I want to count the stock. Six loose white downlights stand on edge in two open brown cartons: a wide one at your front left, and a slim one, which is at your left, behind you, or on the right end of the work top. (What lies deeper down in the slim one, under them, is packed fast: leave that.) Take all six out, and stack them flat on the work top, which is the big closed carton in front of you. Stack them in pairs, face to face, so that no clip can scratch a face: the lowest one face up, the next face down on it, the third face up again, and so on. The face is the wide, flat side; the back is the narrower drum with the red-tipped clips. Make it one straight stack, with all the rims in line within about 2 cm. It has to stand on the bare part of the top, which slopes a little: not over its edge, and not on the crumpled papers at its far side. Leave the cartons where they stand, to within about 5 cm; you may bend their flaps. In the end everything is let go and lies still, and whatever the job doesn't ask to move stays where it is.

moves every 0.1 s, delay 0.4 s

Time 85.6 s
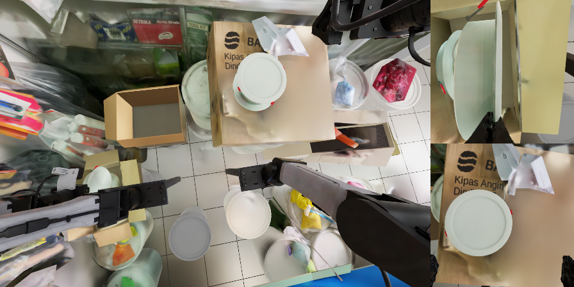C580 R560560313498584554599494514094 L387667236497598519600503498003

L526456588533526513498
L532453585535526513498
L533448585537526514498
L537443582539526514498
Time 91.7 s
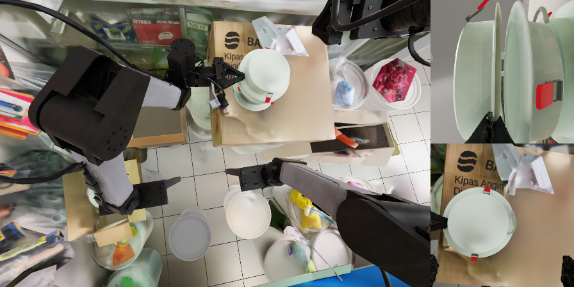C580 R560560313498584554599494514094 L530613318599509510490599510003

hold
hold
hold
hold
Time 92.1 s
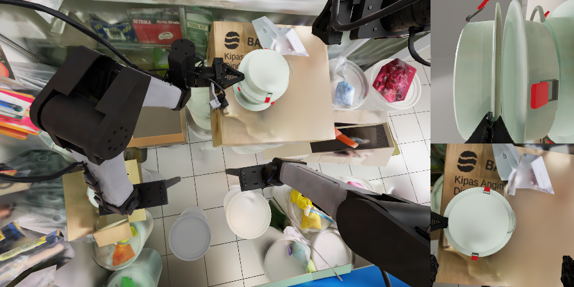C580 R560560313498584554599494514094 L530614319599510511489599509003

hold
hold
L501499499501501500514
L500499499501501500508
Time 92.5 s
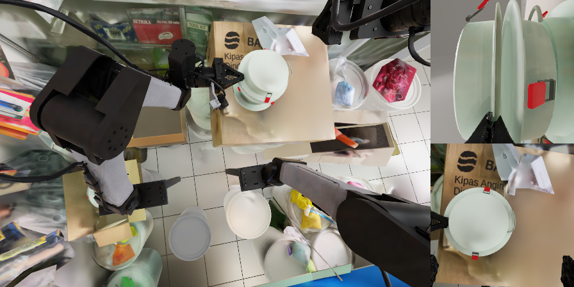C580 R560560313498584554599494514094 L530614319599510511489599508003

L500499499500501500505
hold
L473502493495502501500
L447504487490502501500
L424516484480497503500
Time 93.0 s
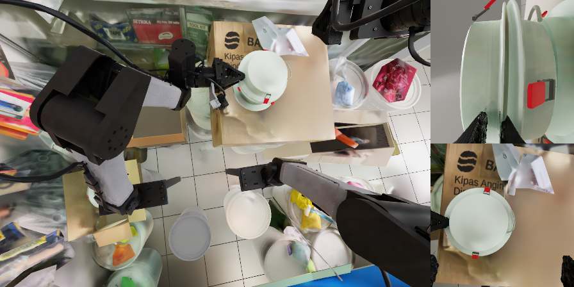C580 R560560313498584554599494514094 L530614319599510511489599509010

L416523482473492503500
L423535477466488503500
L428547471461486503500
L431555466458482503500
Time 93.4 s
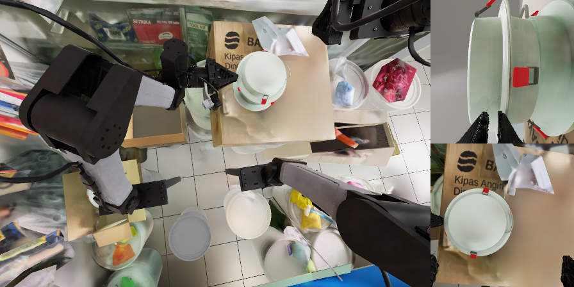C580 R560560313498584554599494514094 L513617319598513516487599498010

L432557465457479502500
L434558461457476501500
L435559460457474501500
L435561457456471501500
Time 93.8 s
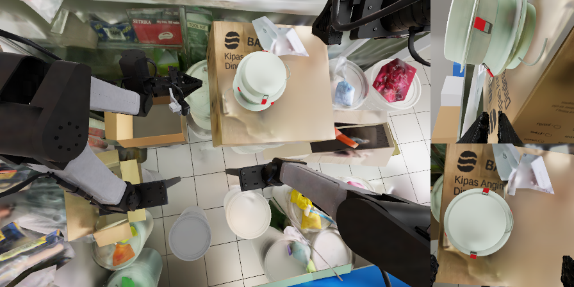C580 R560560313498584554599494514094 L488630315592524529487592463010

L436564454455469501500
L437567448454468500500
L440568443453467498500
L442563440454467498500
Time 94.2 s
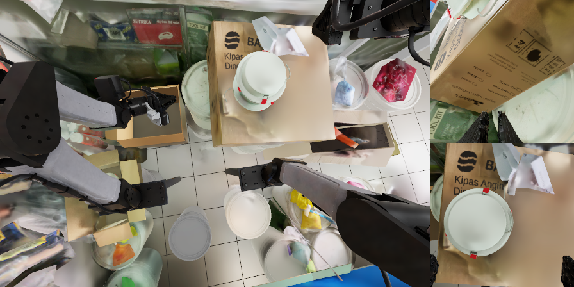C580 R560560313498584554599494514094 L468643309582537543500576435010

L445560437455467497500
L448555433457467496500
L449552431458466495500
L452546428460465495500
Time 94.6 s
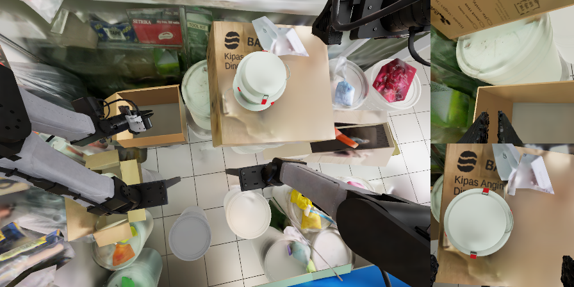C580 R560560313498584554599494514094 L440662299559559555532546417010

L455542425461465494500
L462537418463464493500
L468534414464463492500
L476528409466461492500
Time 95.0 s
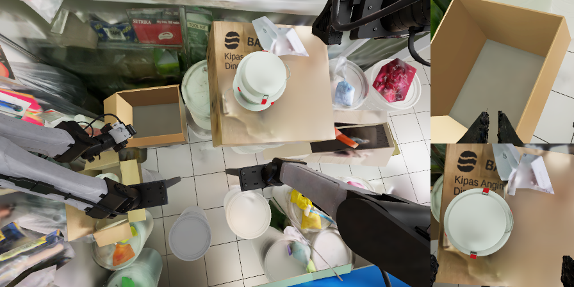C580 R560560313498584554599494514094 L416676283536578551563520425010

L481524407468460492500
L488516405471457493500
L492512405473455495500
L498506415478457496500
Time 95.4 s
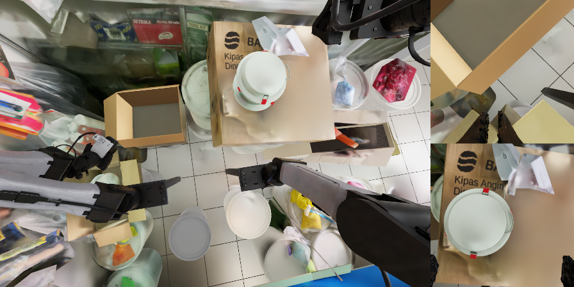C580 R560560313498584554599494514094 L399685263517590539586506449010

L500502426482461499500
L493502448488472501500
L483504465493481502500
L477510481496490502500
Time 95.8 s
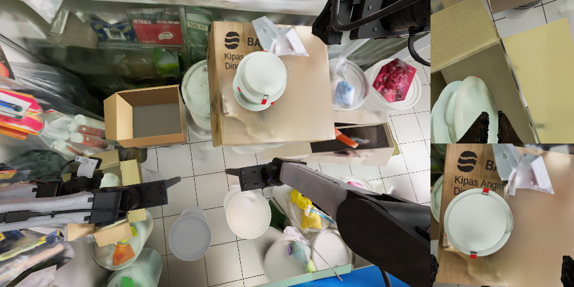C580 R560560313498584554599494514094 L387689232500598518600501498010

L473516489498495501500
L490523495499497496500
L505525499500497493500
L516519501500497492500
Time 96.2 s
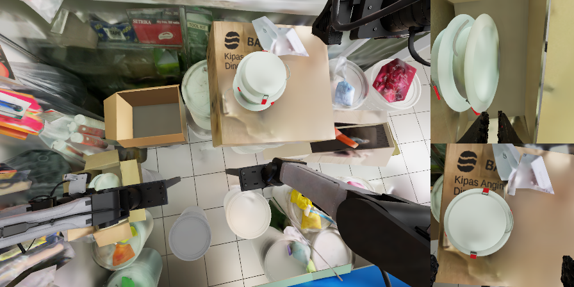C580 R560560313498584554599494514094 L376690221489599510598509516010

L519513502500497492500
L518507501500498494500
L517506501500498494500
L518506502500498494500
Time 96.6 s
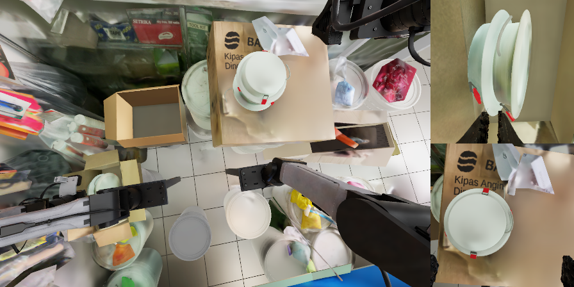C580 R560560313498584554599494514094 L371695220489599510598510516010

L518506502500498494500
L517506502500498494500
L516505502500499495500
L514503501500499496500
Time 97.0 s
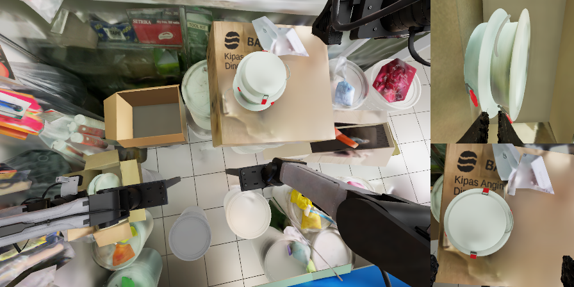C580 R560560313498584554599494514094 L371695219489599510598509517010

L511501501501500496500
L507501501
L504500501
L503500501
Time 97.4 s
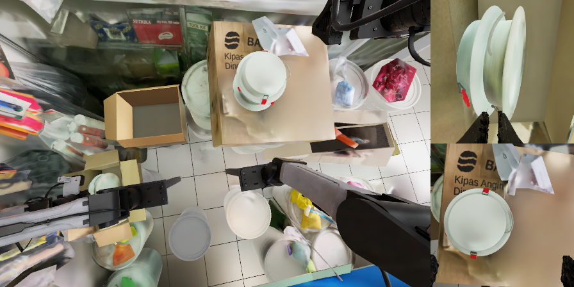C580 R560560313498584554599494514094 L374696219492599509598506518010

hold
hold
hold
hold
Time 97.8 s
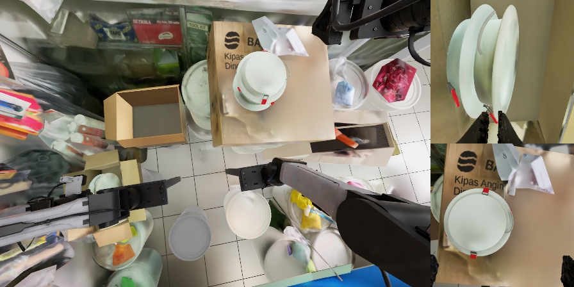C580 R560560313498584554599494514094 L375696220494599509598505518010

L498500500
L498500500
L498500500
L498500500
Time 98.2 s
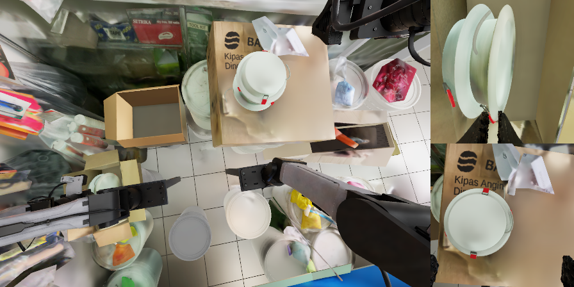C580 R560560313498584554599494514094 L376696220495599509598503518010

L497500500
L496504500500500501516
L495508500500500500516
L494516500500500499509
L492520500
L494520501500500499500
L497518502500500499500
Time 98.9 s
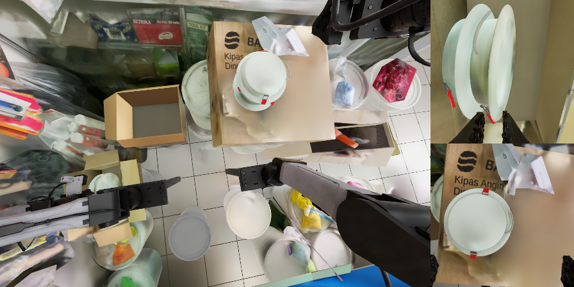C580 R560560313498584554599494514094 L376698220496599509598503518025

L497515503500501499500
L497514503
L497513503500501499500
L498512502
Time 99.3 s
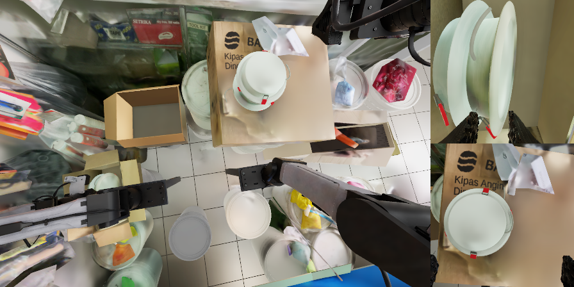C580 R560560313498584554599494514094 L375705220498599510598500518025

L498508502
L499503502
L499500502
L498500502
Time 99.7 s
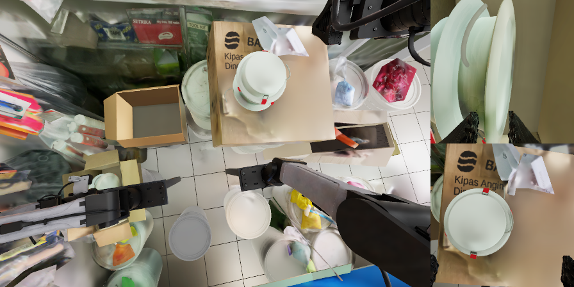C580 R560560313498584554599494514094 L375709220500599510598498518025

L498500502
L498500502
L498500502
L498500502
L498500502
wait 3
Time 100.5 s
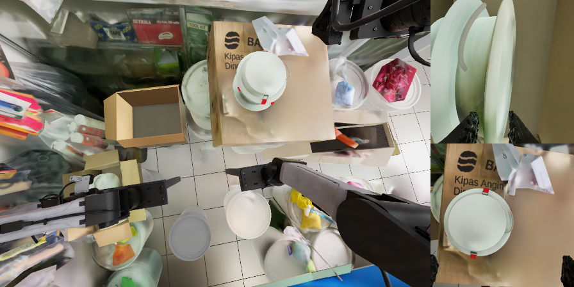C580 R560560313498584554599494514094 L375710220500599510598498518025

hold
L506499500500499501475
L513498502500500501475
L521498503500500500490
L522498503
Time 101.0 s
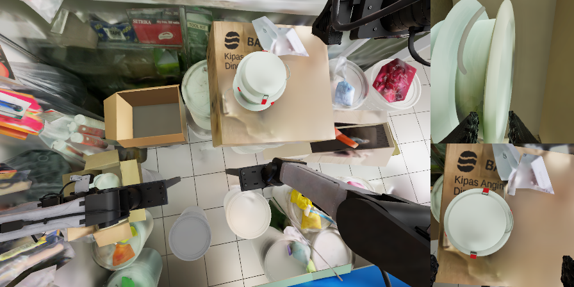C580 R560560313498584554599494514094 L375710220501599510598498517025

L516493502500500501500
L517487502500500498500
L520470503501500495497
L519454502501499495498
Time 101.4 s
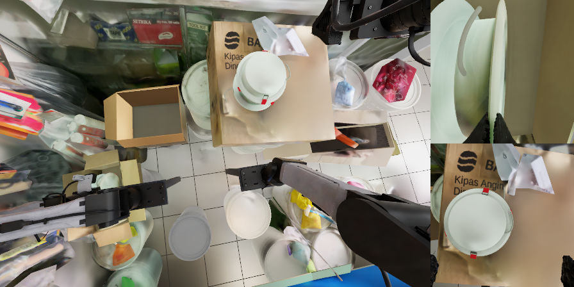C580 R560560313498584554599494514094 L379709221500599510598498517004

L516434502501499495498
L514424502501499495498
L514421509504493495498
L519422516507487493498
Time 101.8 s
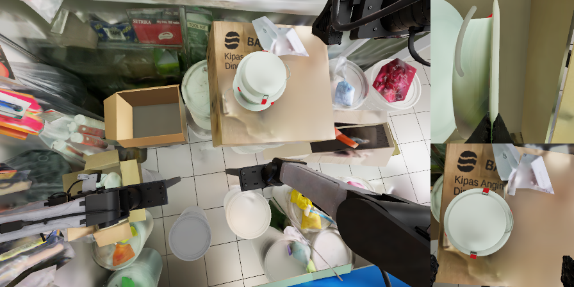C580 R560560313498584554599494514094 L386705222504599511598494517003

L520429537516478491498
L518435555522472490498
L523444573528473486498
L528450584532475482498
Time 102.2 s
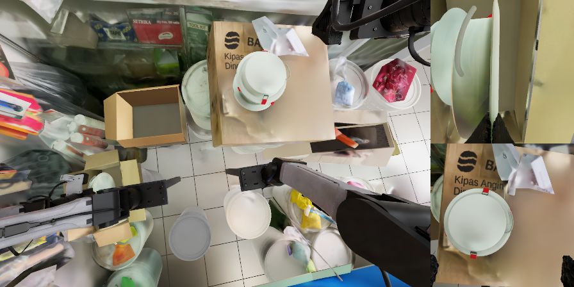C580 R560560313498584554599494514094 L384678223500599513597497523003

L536454587533480479498
L541454587533483477498
L545450584533488476498
L547447582533491475498
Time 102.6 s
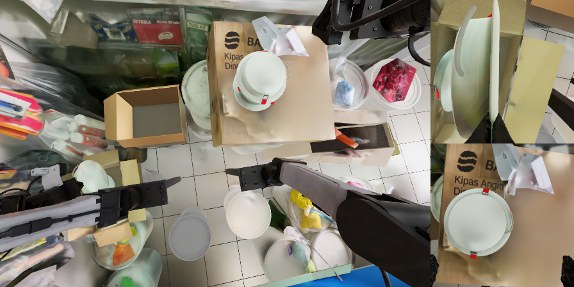C580 R560560313498584554599494514094 L386664240500595531591487539003

L549443577533494474498
L552440574533497472498
L552435569532501472498
L551430566532505472498
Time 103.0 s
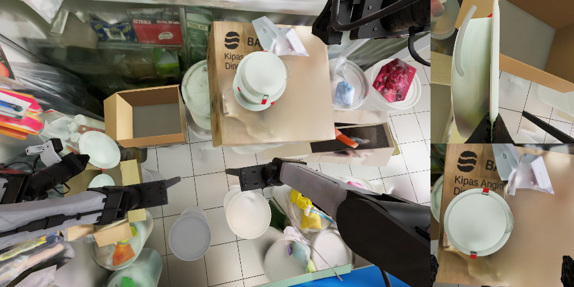C580 R560560313498584554599494514094 L399652268516579559581456538003

L552423559531509472498
L554419553531513472498
L558415543528518473498
L561413535526523474498
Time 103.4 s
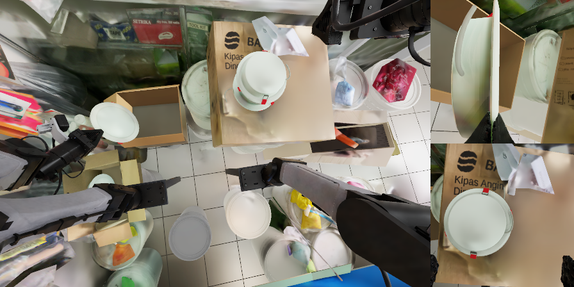C580 R560560313498584554599494514094 L415640286535560572568431525003

L564412526522528476498
L565412520520531478498
L567413516517533482498
L567413514517534487498
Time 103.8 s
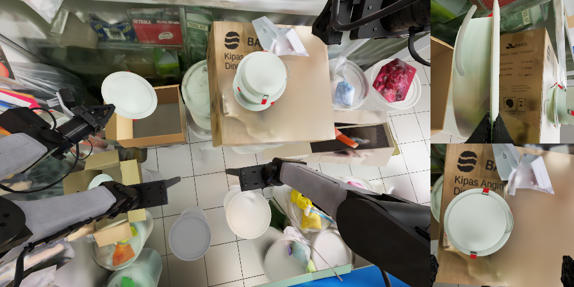C580 R560560313498584554599494514094 L433623300558534574549413501003

L570416513515533491498
L572420512514532493498
L575431513511527494498
L576441514508523495498
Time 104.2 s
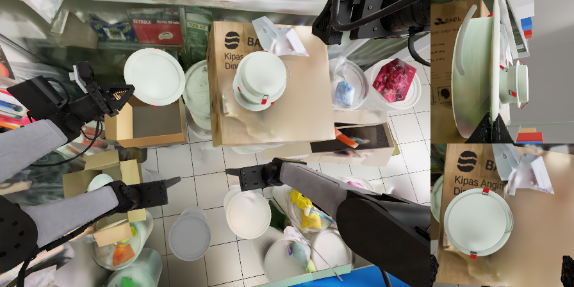C580 R560560313498584554599494514094 L459604308585512551523404483003

L578452517506517495498
L579457521506511494498
L580467525506503493498
L580474526505498492498
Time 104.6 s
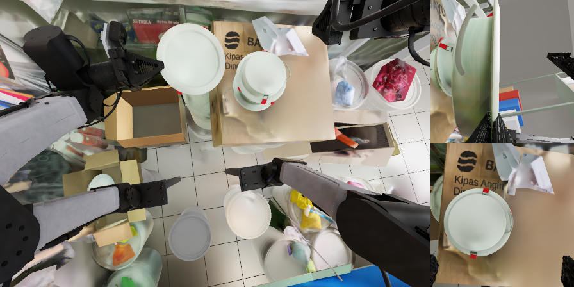C580 R560560313498584554599494514094 L486588311598504521509404475003

L573485522504495493498
L566493519503494493498
L544501516503493495498
L526506515503493496498
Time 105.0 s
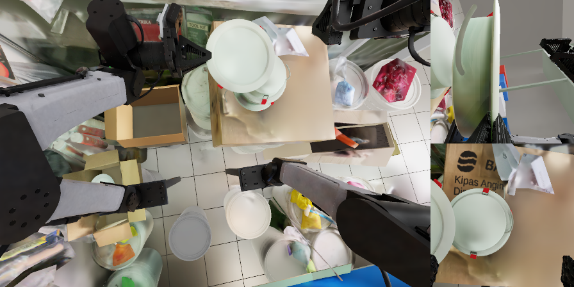C580 R560560313498584554599494514094 L514588315600502507504402482003

L508501515505493496498
L500496516507494496498
L498485513509495495498
L498480511511496495498
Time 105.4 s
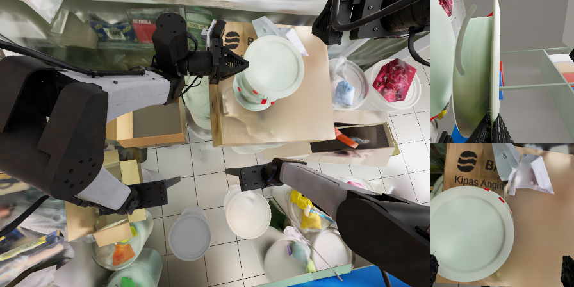C580 R560560313498584554599494514094 L530599315600506506506400494003

L498479510510496495498
L498479510510496495498
L498479510510496495498
L498479510510496495498
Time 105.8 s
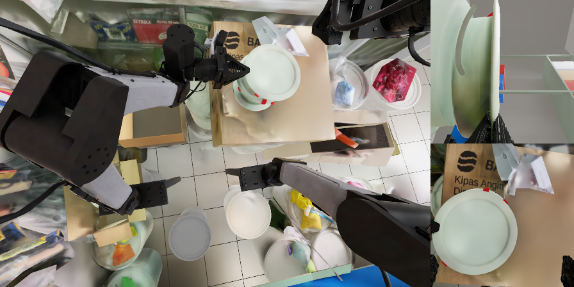C580 R560560313498584554599494514094 L531601316600507507507400495003

L498480509510497495498
L498481507509498496498
L498483506508499496498
L498487504506499497498
L499491502504499498498
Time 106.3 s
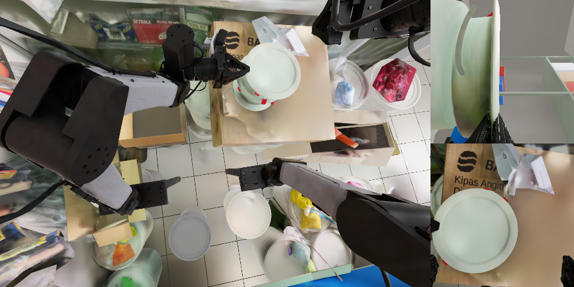C580 R560560313498584554599494514094 L531601317599505510506400494003

L499496500
hold
hold
hold
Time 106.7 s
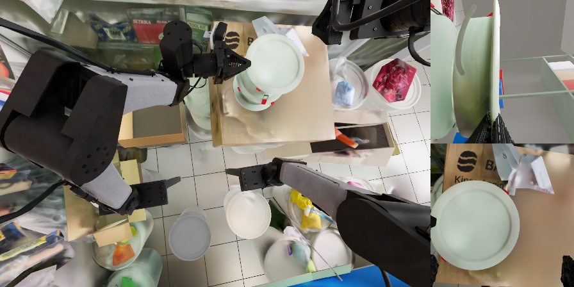C580 R560560313498584554599494514094 L530597318599501511503401487003

hold
L500503500
L499505501498500501498
L499511503497500502498
L499516504496500502498
L499519504495500502498
L500522503495500503498
L500517502496500502498
L500511501497500502498
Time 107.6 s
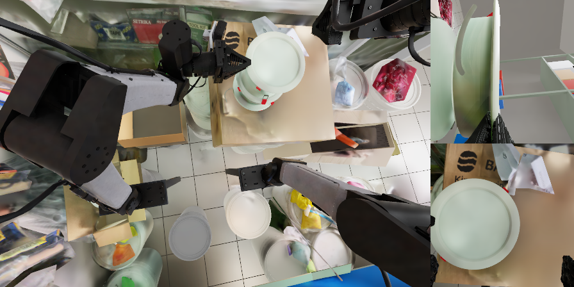C580 R560560313498584554599494514094 L530597319599501511503401487003

L500510501
L500510501
L500510501
L500510501
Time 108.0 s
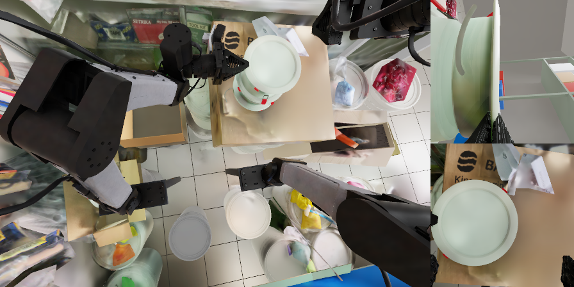C580 R560560313498584554599494514094 L530600319599503512504401489003

L500509501
L500508500
L500505500
L500503500
L500502500
hold
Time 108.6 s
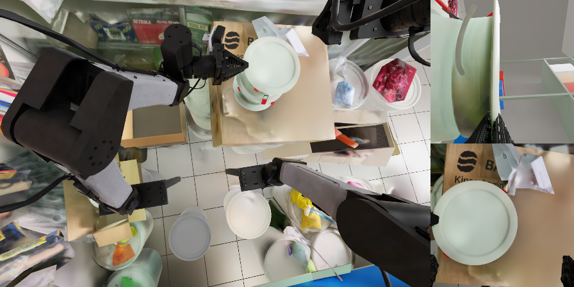C580 R560560313498584554599494514094 L530601319599504512505401491003

hold
L500501500500500500524
L500501500500500500524
L499501500500500500518
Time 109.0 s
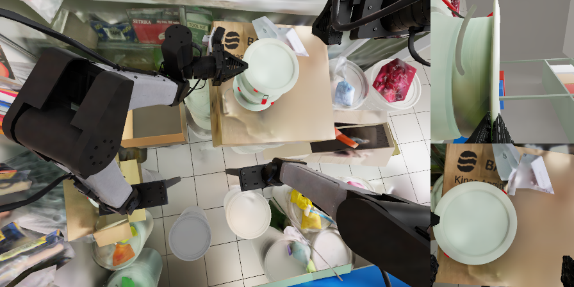C580 R560560313498584554599494514094 L530602319599504512505401491003

L499502499
L473507493501502502500
L447512486503503504500
L427528483502499508500
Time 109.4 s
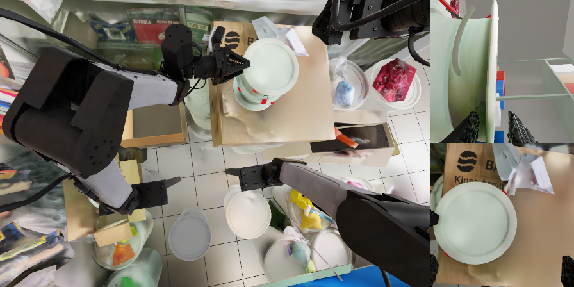C580 R560560313498584554599494514094 L530602320599504512505401491026

L423533477503497511500
L432539471503496513500
L437548466502496514500
L440557462499495515500
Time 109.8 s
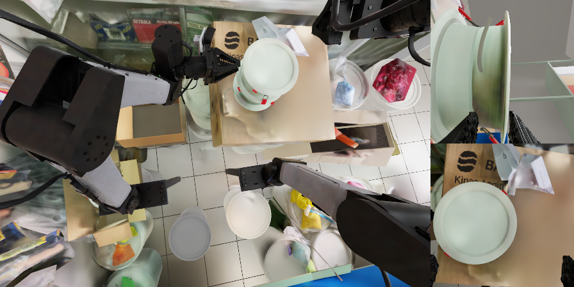C580 R560560313498584554599494514094 L512609321598509518511401491026

L441562460498493516500
L442561457497493517500
L443561457497492519500
L442561456496492521500
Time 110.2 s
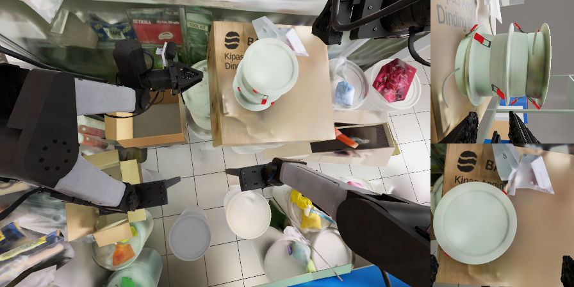C580 R560560313498584554599494514094 L492621317593522529525404491026

L442563453494493523500
L442565448491494524500
L444566444488496524500
L445563440486498524500
